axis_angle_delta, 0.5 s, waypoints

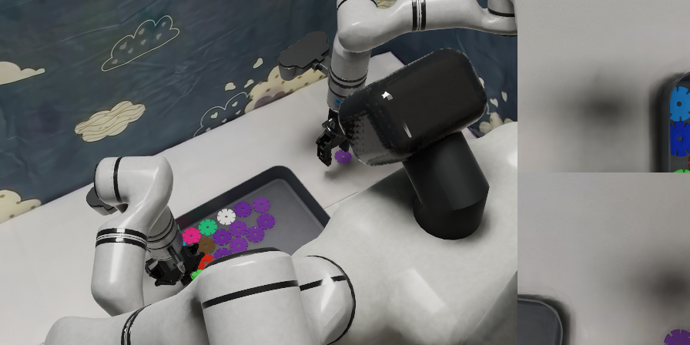R 333 -173 57, 1 -1 -100, 14 -99 1, 40. L 284 176 30, 1 -14 -99, -2 -99 14, 3. Camera -178 343 1019, 47 -32 -82, -56 -83 0

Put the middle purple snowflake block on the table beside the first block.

right position: -4.8 14.5 0.1; rotation: -0.02 -0.20 -0.98 31.1; gripper: 4.0
left position: 0.0 0.0 0.0; gripper: 0.0
